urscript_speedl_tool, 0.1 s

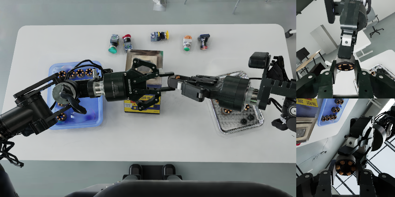R 60 519 196, -86 37 36, -51 -71 -49, 34. L 43 528 199, 100 1 10, 8 54 -84, 34. Camera 859, -2 96 28, 100 3 0

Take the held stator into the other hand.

speedl(in_tool([-0.011, 0.009, -0.035, -0.03, 0.20, -0.01]), a=5) # right
rq_move(117) # right
speedl(in_tool([0.000, -0.004, 0.002, 0.00, 0.00, 0.00]), a=5) # left
rq_move(192) # left
